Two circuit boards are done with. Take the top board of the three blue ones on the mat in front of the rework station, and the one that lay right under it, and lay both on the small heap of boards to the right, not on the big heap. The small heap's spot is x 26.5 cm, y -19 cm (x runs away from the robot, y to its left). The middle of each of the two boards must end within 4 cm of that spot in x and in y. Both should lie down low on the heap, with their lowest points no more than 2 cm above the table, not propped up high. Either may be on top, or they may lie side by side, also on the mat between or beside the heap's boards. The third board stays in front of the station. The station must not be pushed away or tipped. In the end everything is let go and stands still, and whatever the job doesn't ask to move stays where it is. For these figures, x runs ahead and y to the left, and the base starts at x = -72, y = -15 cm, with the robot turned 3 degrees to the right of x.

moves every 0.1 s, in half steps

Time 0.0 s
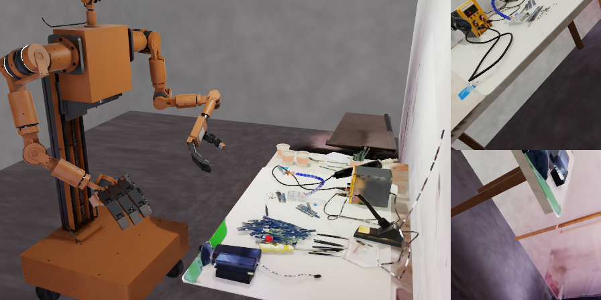C520 R422686603559580490524494597114e316646650 L489696797596525489488502401121e410645847 E500545

R501492513503496503460
R497490528506492508460 L503496497
R497480554512484517496 L503496497
R498466572517478523488
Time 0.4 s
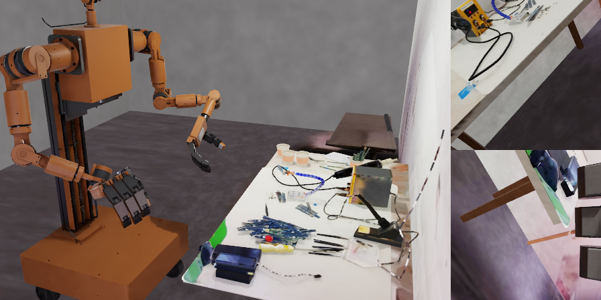C520 R423682608555584497520491598058e308646647 L489696798596525489488502401121e410645847 E500545

R500458591522470526507
R501452595525468528500
R505452598526468530500
R509450596525468528500
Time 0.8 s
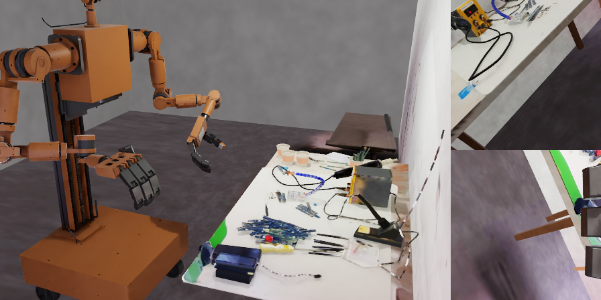C520 R425671631531592525498474597064e291642644 L489696797596525489488502401121e410645847 E500545

R509456587524470525500
R510460579523474523500
R507472556516482517500
R506480539513488510500
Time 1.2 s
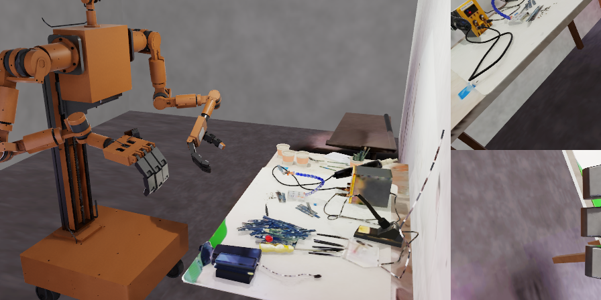C520 R427664644513591540488462591064e290641643 L489696797596525489488502401121e410645847 E500545

R503494516504496505500
hold
R497504497
R497504497
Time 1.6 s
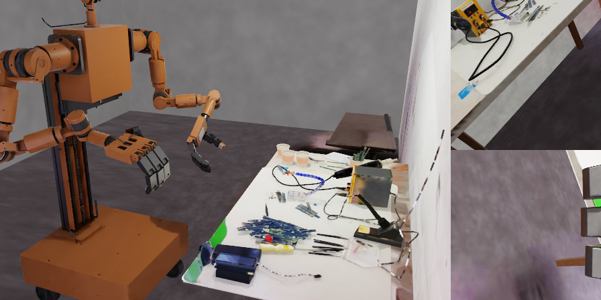C520 R427662646511590541486460591064e291641643 L489696797596525489488502401121e410645847 E500545

R497504497
hold
B505498506
B509496512
B514495516
B517493517
B518492521
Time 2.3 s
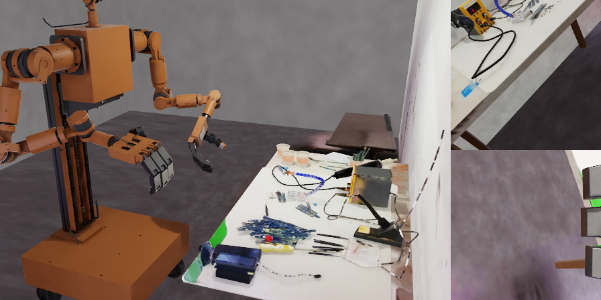C520 R431662646510590542485460590064e296641640 L491696798596525491490502401121e411645846 E500545

B518492522
B518492522
B518492522
B519492522
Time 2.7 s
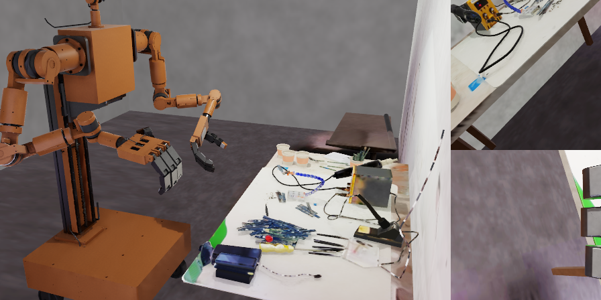C520 R439662646508590542481460590064e303641635 L493696800597525494494502400121e411645845 E500545

B519492522
B519492522
B518492522
B518491522
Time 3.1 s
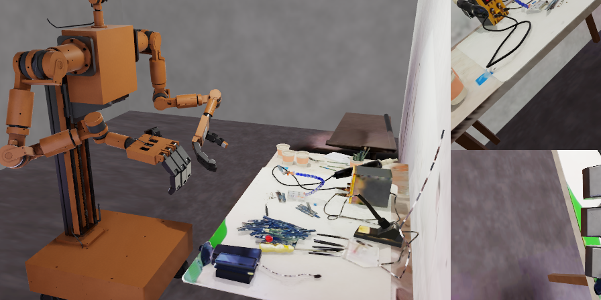C520 R447662646507590542478460589064e312641630 L494696802597525498497502400121e411645844 E500545

B518491522
B518491522
B518492522
B518492522
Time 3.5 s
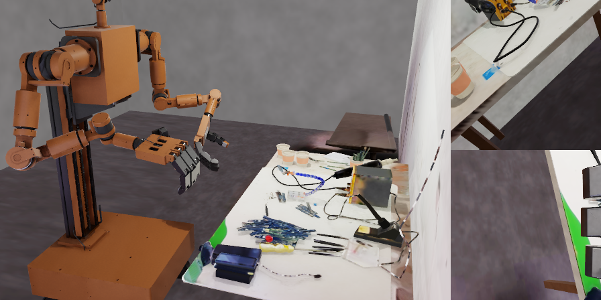C520 R453662646505590542475460588064e319641625 L496696804597525501501502400121e411645843 E500545

B518492522
B518492522
B519492522
B519491522
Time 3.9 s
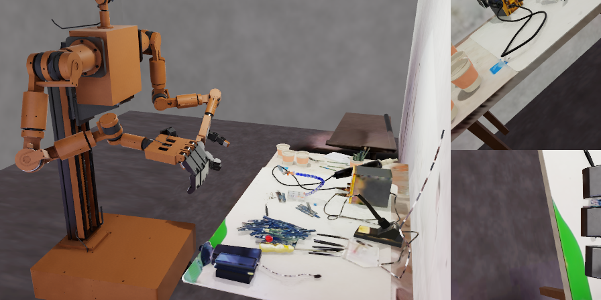C520 R462662647503590542471460587064e328641621 L498696806597525505505502400121e411645842 E500545

B519491522
B518491522
B518492522
B518492522
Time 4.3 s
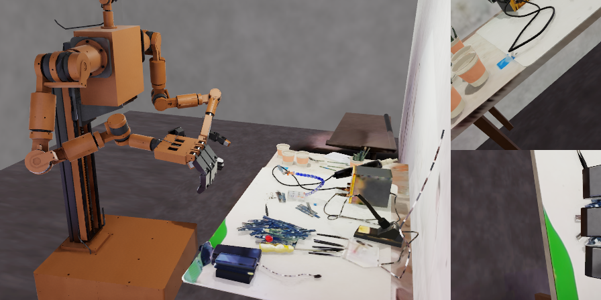C520 R469662648502590543468460586064e337641616 L499696808596525509509502400121e411645841 E500545

B518492522
B518492522
B518491522
B518491522
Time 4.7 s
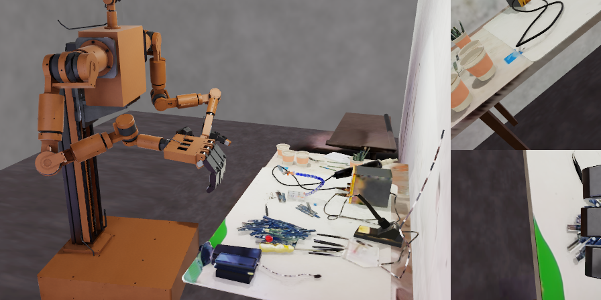C520 R476662649500590543465460585064e345641613 L500696810596525512512502401121e411645840 E500545

B518491522
B518491522
B518492522
B518492522
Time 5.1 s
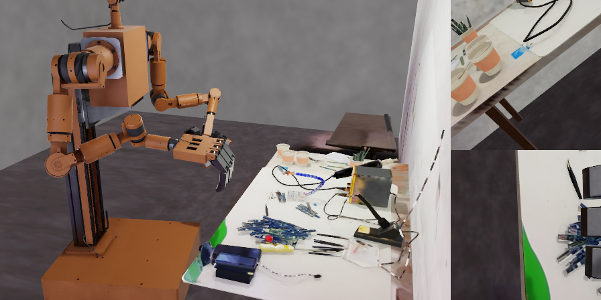C520 R484662650498590543462460583064e355641609 L502696813595525516516502401121e412645838 E500545

B518492522
B518492522
B518491522
B518491523
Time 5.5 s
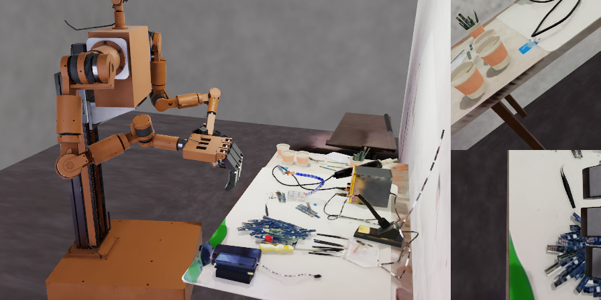C520 R492662652497590542459460582064e364641606 L503696815595525520520502402121e412645837 E500545

B518491522
B518491523
B518492522
B518492522
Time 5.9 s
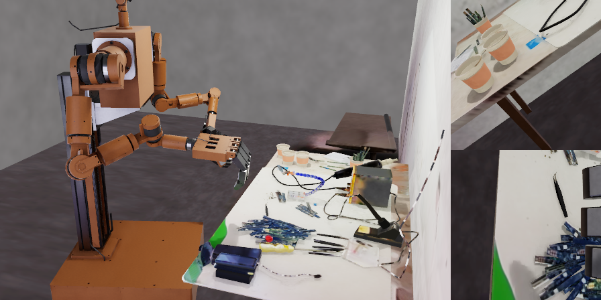C520 R498662654495590542456460580064e372641604 L504696817594525523523502403121e412645836 E500545

B518492522
B518492522
B518491522
B518491522
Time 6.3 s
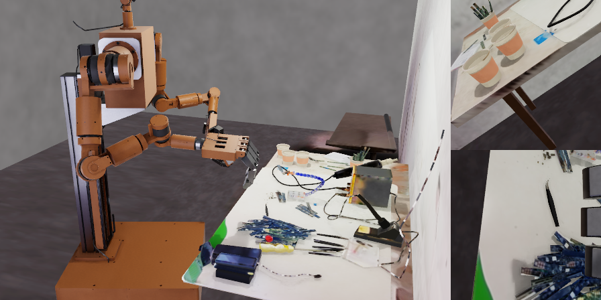C520 R506662656494590542452460578064e382641601 L505696820593525527527502404121e413645835 E500545

B518491522
B518492522
B517492522
B517492522
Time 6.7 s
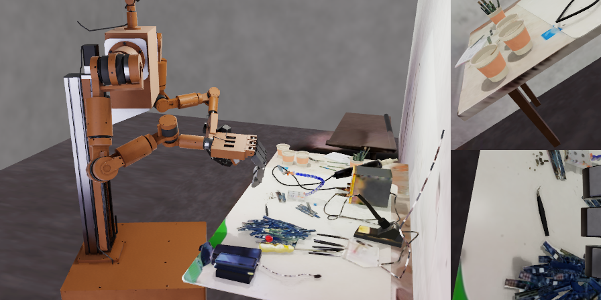C520 R513662659492590542450460577064e391641599 L506696822592525530531502405121e413645834 E500545

B518492523
B518492523
B518492522
B518493522
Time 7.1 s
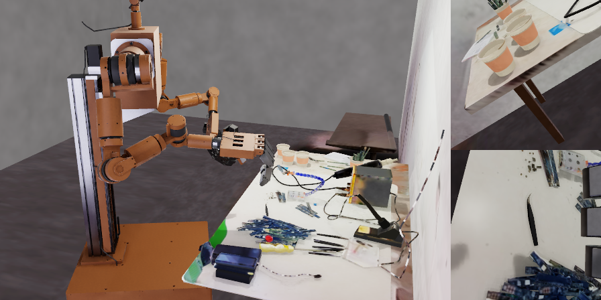C520 R520662661490590542447460575064e401641597 L507696824591525534535502406121e413645833 E500545

B518493522
B518493522
B519493522
B519494522
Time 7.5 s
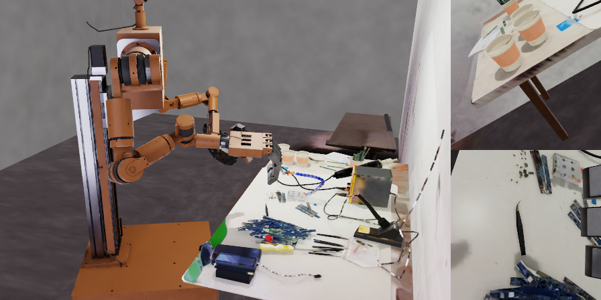C520 R527662664489590541444460573064e410641595 L507696827589525537538502408121e414645831 E500545

B519494522
B519494522
B519494522
B519494522
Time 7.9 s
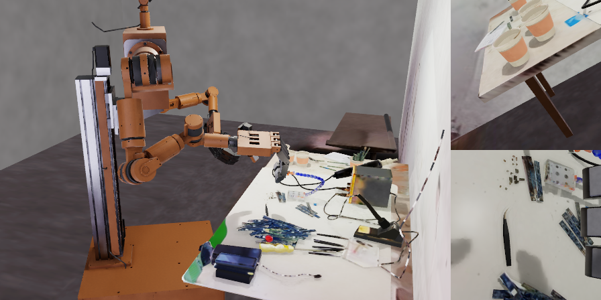C520 R534662667487590541441460570064e419641594 L508696829588525541541502409121e414645830 E500545

B519494522
B519494522
B519494522
B515496517
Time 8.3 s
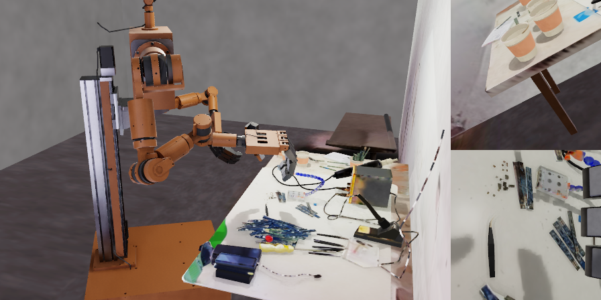C520 R540662671486590540439460568064e428641593 L508696831586525544545502411121e415645829 E500545

B510498512
B506499507
hold
hold
